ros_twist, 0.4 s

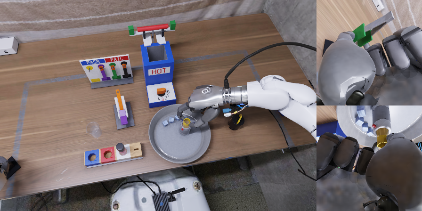R 420 -147 95, -33 47 -82, -82 -58 0, 22, tips -11 -153 233, -7 -179 232, 4 -143 136, 26 -145 127, 36 -153 115. L 404 516 100, 76 57 -31, 60 -80 -1, 24, tips -47 153 223, -46 184 224, -16 144 127, 5 147 123, 21 152 116. Camera 171 6 763, 45 -9 -89, -20 -98 0

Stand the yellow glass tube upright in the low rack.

right_twist: {linear: {x: -0.001, y: 0.027, z: 0.165}, angular: {x: 0.00, y: 0.00, z: 0.00}}
right_gripper: {position: 0.012}
right_thumb: {thumb_x: 0.000, thumb_y: 0.000, thumb_z: 0.000}
right_index: {index_x: 0.000, index_y: 0.000, index_z: 0.000}
right_middle: {middle_x: 0.000, middle_y: 0.000, middle_z: 0.000}
right_ring: {ring_x: 0.000, ring_y: 0.000, ring_z: 0.000}
right_little: {little_x: 0.000, little_y: 0.000, little_z: 0.000}
left_twist: {linear: {x: 0.000, y: -0.001, z: -0.008}, angular: {x: 0.00, y: 0.01, z: 0.00}}
left_gripper: {position: 0.042}
left_thumb: {thumb_x: -0.009, thumb_y: -0.017, thumb_z: 0.005}
left_index: {index_x: -0.008, index_y: 0.021, index_z: 0.005}
left_middle: {middle_x: 0.000, middle_y: 0.000, middle_z: 0.000}
left_ring: {ring_x: 0.000, ring_y: 0.000, ring_z: 0.000}
left_little: {little_x: 0.000, little_y: 0.000, little_z: 0.000}
